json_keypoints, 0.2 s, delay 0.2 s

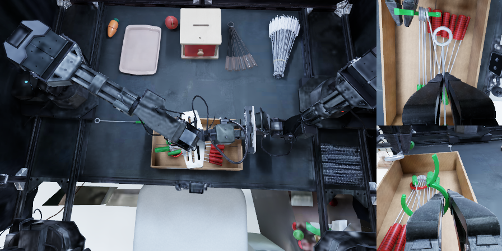R -136 -71 97, 0 100 -9, 100 -1 -2, 3. L -194 -1 138, 5 -26 -96, -99 -13 -1, 1. Camera -312 20 831, 25 2 -97, 4 -100 -1
{"right": {"points": [-136.1, -190.8, 107.5, -146.9, -71.2, 97.4, -124.3, -71.3, 97.0]}, "left": {"points": [-199.4, 29.8, 253.9, -204.5, -2.7, 138.0, -183.3, 0.0, 138.3]}}

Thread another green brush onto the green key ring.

{"right": {"points": [-136.0, -190.8, 107.7, -145.7, -71.2, 97.4, -125.7, -71.3, 97.0]}, "left": {"points": [-196.9, 13.0, 240.8, -201.9, -23.6, 126.2, -182.1, -20.8, 126.2]}}
